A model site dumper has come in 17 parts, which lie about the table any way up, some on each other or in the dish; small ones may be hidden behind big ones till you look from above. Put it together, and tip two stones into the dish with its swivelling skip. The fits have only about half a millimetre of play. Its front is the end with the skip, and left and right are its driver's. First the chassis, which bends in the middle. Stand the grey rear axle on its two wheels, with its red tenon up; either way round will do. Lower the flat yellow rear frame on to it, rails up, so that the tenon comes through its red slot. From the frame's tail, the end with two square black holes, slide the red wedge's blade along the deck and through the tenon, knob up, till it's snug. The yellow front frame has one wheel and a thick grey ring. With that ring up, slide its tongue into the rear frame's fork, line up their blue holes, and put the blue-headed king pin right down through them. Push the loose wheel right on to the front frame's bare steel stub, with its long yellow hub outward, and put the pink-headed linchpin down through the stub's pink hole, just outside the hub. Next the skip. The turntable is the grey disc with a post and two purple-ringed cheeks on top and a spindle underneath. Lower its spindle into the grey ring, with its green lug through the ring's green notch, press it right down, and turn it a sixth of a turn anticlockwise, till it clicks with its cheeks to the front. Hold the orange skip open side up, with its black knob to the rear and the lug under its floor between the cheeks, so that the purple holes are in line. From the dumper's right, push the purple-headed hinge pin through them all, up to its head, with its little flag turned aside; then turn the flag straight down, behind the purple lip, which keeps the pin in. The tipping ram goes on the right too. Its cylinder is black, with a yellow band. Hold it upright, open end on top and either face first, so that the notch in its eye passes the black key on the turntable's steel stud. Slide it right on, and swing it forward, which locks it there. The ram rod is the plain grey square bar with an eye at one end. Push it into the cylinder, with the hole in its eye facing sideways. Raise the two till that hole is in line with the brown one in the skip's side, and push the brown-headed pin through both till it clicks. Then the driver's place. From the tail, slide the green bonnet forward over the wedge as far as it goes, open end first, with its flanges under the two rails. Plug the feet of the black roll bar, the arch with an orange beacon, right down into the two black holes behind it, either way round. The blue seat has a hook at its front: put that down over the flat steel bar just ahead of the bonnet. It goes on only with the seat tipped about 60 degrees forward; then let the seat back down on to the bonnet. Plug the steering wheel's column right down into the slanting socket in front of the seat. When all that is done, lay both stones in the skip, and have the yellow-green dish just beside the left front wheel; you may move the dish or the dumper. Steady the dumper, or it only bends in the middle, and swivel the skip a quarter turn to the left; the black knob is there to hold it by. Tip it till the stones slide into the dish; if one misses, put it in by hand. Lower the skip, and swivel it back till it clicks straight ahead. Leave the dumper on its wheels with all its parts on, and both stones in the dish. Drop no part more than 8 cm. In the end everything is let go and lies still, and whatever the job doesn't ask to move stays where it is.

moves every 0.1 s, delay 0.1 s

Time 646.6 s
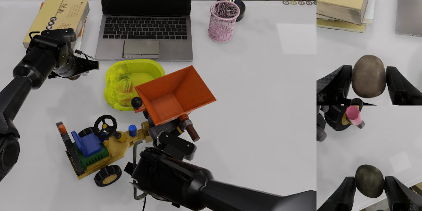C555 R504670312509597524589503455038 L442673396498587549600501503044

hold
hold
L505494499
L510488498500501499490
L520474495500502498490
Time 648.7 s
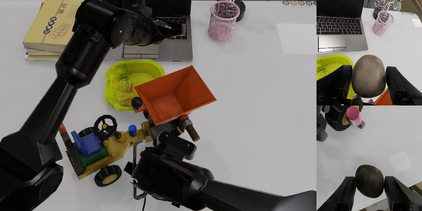C555 R504669312509597524589503455038 L503622380539567563592474471044

L527491474497506496490
L524500469494506499490
L519513466491506502490
L514521467489505503490
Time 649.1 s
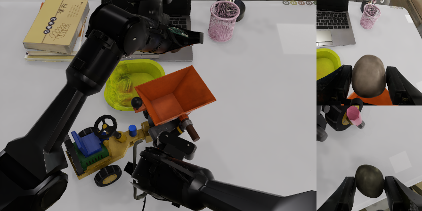C555 R504669312509597524589503455038 L511622372544569557590471467044

L510522472490504503490
L507511484495502500490
L506507487497502500490
L505505487497502499490
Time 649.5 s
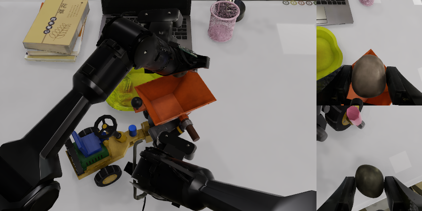C555 R504669312509597524589503455038 L513631363541578547590473466044

L505505486497502499490
L505505487497502499490
L505504489498501499490
L505503491498501499490
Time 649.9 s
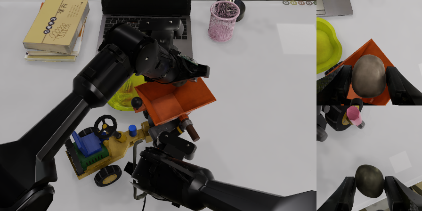C555 R504669312509597524589503455038 L513634359539581543590474466044

L505502492498501499490
L504502492
L504503491498501499490
L504503491498501499490
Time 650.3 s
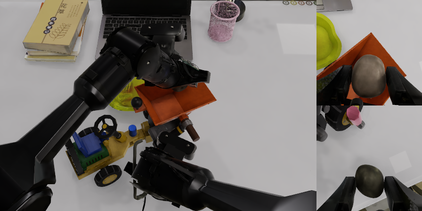C555 R504669312509597524589503455038 L513636357539583541591475466044

L505500494
L504498495
L504497497
L504497497
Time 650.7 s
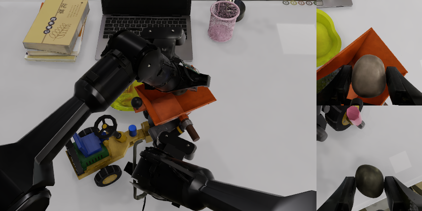C555 R504669312509597524589503455038 L513637356538583540591475466044

L504497497
L504497497
L504498498
L503499499
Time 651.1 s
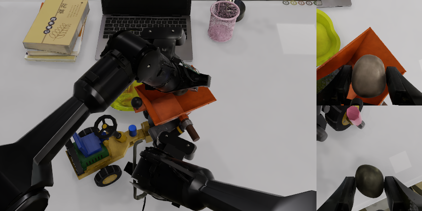C555 R504669312509597524589503455038 L513636355539583540590474466044

hold
hold
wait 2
L500506500
L500511500
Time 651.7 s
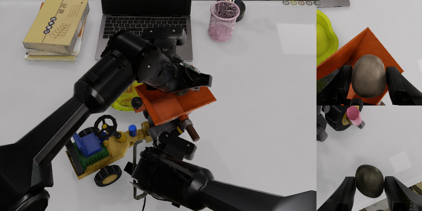C555 R504669312509597524589503455038 L514636355540583540590473466044

L501515500
L501515500
L501513501
L501510501
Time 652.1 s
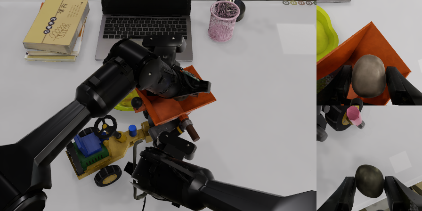C555 R504669312509597524589503455038 L514641355540583539590473466044

L500506501
L500505500501501499490
L500505500
L500506500
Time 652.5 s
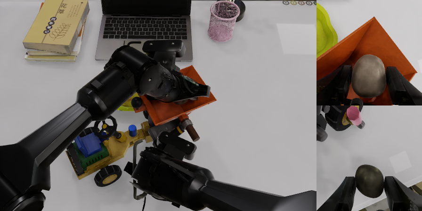C555 R504669312509597524589503455038 L514644355540583539590472467044

L500507501
L500504501
L500502501
hold
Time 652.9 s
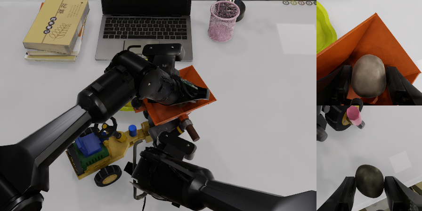C555 R504669312509597524589503455038 L514646355541582540590472467044

hold
L499500501501501500514
L499500501501501500510
L499500501501501500508
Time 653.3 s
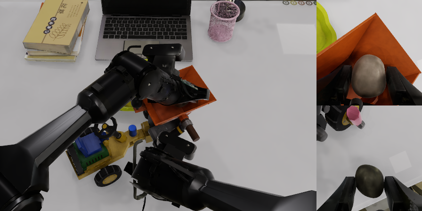C555 R504669312509597524589503455038 L514646355541582540590471466049

L499502500
L498504500
L498504500
L499503500
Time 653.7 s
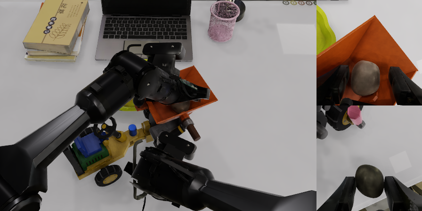C555 R504669312509597524589503455038 L514645355542581541589471465053

L499503500
L498498499
L497494498
L495483494
L492471492
L492468493
L493471494
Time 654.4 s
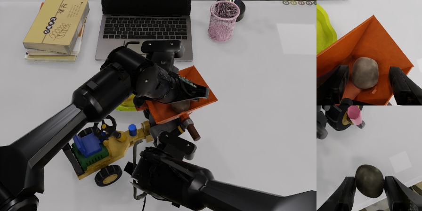C555 R504669312509597524589503455038 L513641353542582540589472465053

L495483496
L497492498
L498497500
L498498501
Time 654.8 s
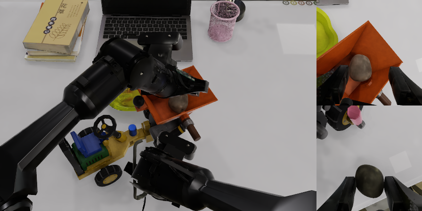C555 R504669312509597524589503455038 L512636352542582540589472464053

L499498501
L499498501
L499499501
hold
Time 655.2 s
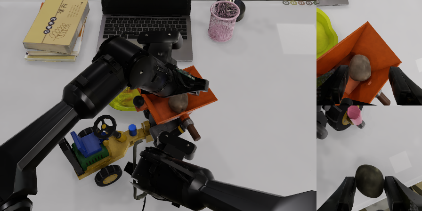C555 R504669312509597524589503455038 L512635352542581540589472464053

L499501501
L499502501
L499502501
L499502501
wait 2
L502500501
L504497501
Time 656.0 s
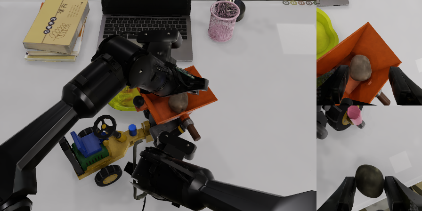C555 R504669312509597524589503455038 L512634352542581540589471464053

L509492502501500499536
L512489503501500499536
R500496496 L513483506502499497523
R500492492 L514479507502498495505
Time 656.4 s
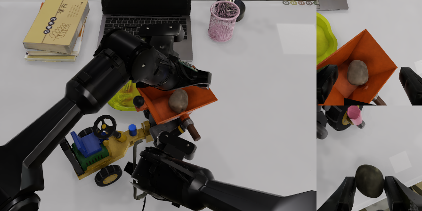C555 R504669312509597524589503455038 L514631354543580542589470466086

R501480483 L509470511503495491500
R502469475 L503463516503493487500
R500457480500505503490 L495455521504490483500
R496450489501508506490 L489451525504489481500
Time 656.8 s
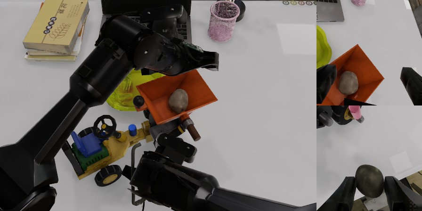C555 R503663308507597525590505456038 L517622359548574547588463470088

R490448509502511510490 L484449526503488479500
R487449523502513512490 L481449524502488479500
R487457531503513513490 L479461517499490482500
R490465533503513513490 L479473511496491486500
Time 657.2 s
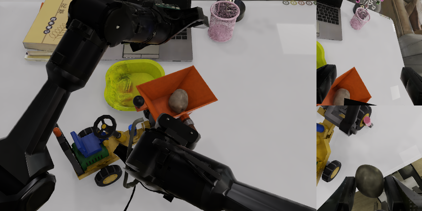C555 R498644312497596528582519445038 L510606370554560559581444482088

R491476530502511511490 L480482507494493489500
R491477532502511511490 L477486503492493490500
R492476533503511512490 L472488499489492491500
R493477530503510511490 L474491497489493492500
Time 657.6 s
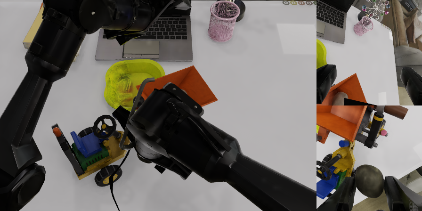C555 R496636321490594531573528438038 L503604373554560560577436494088

R494475531504510512490 L472493496489492491500
R495473533504510512490 L471496494488491491500
R496476528504508511490 L476495494489493491500
R498473529505508512490 L477495494490492491500
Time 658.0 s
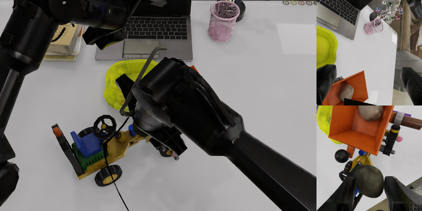C555 R494629331484592536563538432038 L492605372551565557572432512088

R499470531506508513490 L477496493490492490500
R499470530506508513490 L478498492490492491500
R504470532506510513490 L476499491489491490500
R509471534505511514490 L474499490488490489500
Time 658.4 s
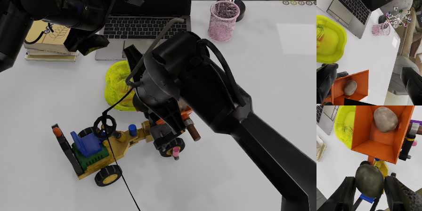C555 R495622340478588542552546428038 L483606371549568554565430529088

R508476528505509512490 L480499491491492490500
R511493524501509509490 L479501489490491489500
R512508522498509507490 L476503486488489488500
R508523519497507505490 L474504484486487486500
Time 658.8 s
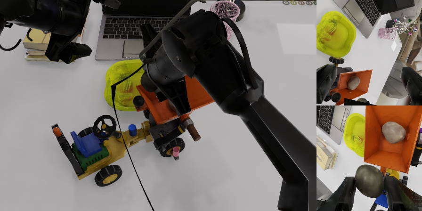C555 R499619348477587544540550423038 L473607368548571552555430545088

R503531516497505503490 L474504484487486486500
R498524511499502503490 L484503488490490488500
R495515509500501503490 L484505487490490488500
R495508507501501504490 L482508484488489487500
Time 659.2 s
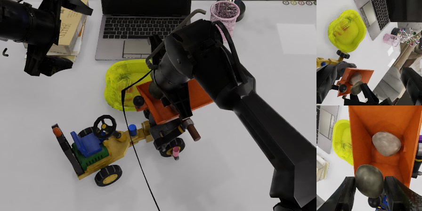C555 R502631351481590539537543418038 L463608363548572550540431561088

R496501506502501504490 L479511480486486485500
R496496506503501504490 L479512478485485484500
R497493505504501504490 L481513477485485483500
R497491505504501505490 L482514477485485483500
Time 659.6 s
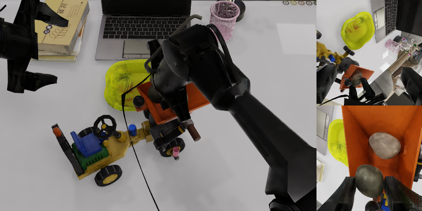C555 R502634351481591537537541417038 L454610356548573549521437575088

R497491505504501505490 L484515476485484483500
R497490505504501505490 L486516476484484483500
R498490504503500504490 L488517476484484482500
R498491502502500503490 L489518476484485482500
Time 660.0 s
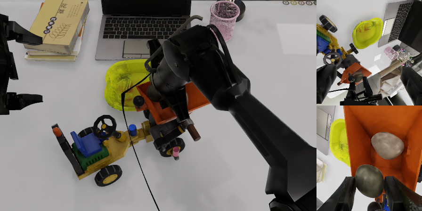C555 R501634352480590538536543417038 L446613347548573548498446584088

R499493500 L492522475484486482500
R499494500 L495525475484487482500
R499496501 L499532475484489482500
R499498501 L502536476483491482500
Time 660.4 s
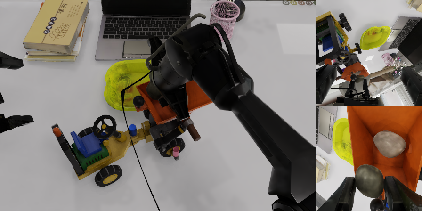C555 R501633352478589539535545418038 L440618338549573547476459588088

L505540476483492482500
L507541475483493481500
L509531482486495484500
L511530482487496484500
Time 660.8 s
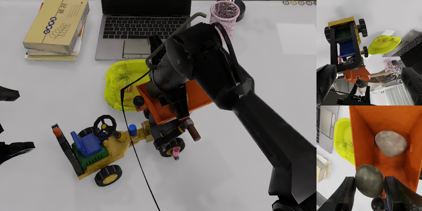C555 R501632353478589540535546418038 L438629329553573544462474589088

L513533480486495483500
L513531481487496484500
L519531487488497485500
L523530493489498486500
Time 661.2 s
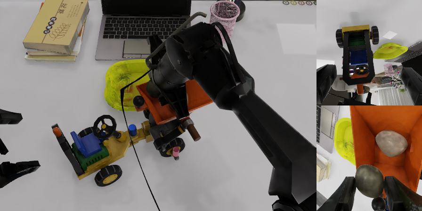C555 R501632353478589540535546418038 L439638323556572541454485588088

L524528496490499486500
L526525499491500488500
L526523501491501489500
L525522501491502490500
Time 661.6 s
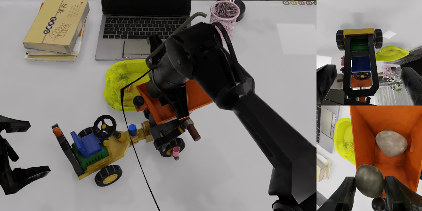C555 R501632353478589540535546418038 L442643324557570543451487586088

L522520500491502490500
L521519498491502491500
L520517497491502491500
L520517497491502491500
